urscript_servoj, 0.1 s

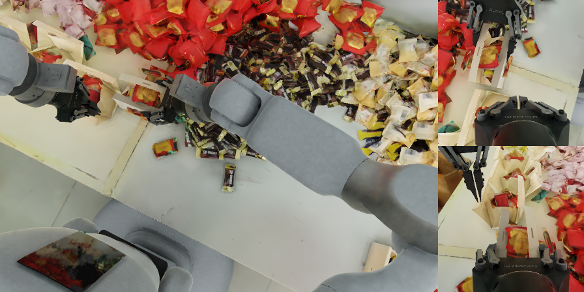R joints 10 66 -86 93 58 -13 -19, 358 142 70, -8 71 -70, 99 12 0, 65. L joints 111 45 -32 -132 -80 19 2, 277 210 115, 8 -24 -97, -94 -33 0, 4. Camera 211 -116 960, 14 7 -99, 44 -90 0
servoj([0.1775, 1.1593, -1.4994, 1.6293, 1.0073, -0.2288, -0.3385]) # right
rq_move(92) # right
servoj([1.9409, 0.7776, -0.5594, -2.2979, -1.3972, 0.3385, 0.0436]) # left
rq_move(244) # left

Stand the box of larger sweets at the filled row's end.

servoj([0.2199, 1.0734, -1.4963, 1.7596, 1.0165, -0.2563, -0.3164]) # right
rq_move(98) # right
rq_move(246) # left
